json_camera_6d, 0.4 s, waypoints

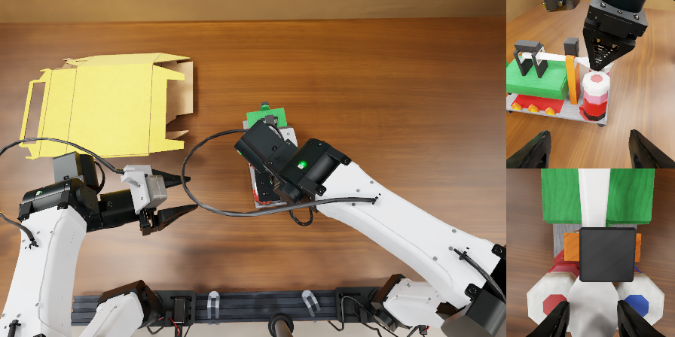R 52 25 674, -4 5 100, 99 -14 4, 33. L -121 46 610, 91 -17 38, 30 90 -30, 52. Camera 791, 0 -31 -95
{"right": {"position": [0.052, 0.025, 0.674], "rotation": [-0.140, -0.989, 0.048, 0.989, -0.138, 0.045], "gripper": 0.033}, "left": {"position": [-0.121, 0.046, 0.610], "rotation": [0.294, -0.391, -0.872, 0.302, 0.904, -0.303], "gripper": 0.052}}

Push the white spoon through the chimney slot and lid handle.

{"right": {"position": [0.052, 0.014, 0.680], "rotation": [-0.145, -0.988, 0.044, 0.989, -0.144, 0.033], "gripper": 0.020}, "left": {"position": [-0.121, 0.046, 0.610], "rotation": [0.296, -0.387, -0.873, 0.305, 0.904, -0.298], "gripper": 0.051}}
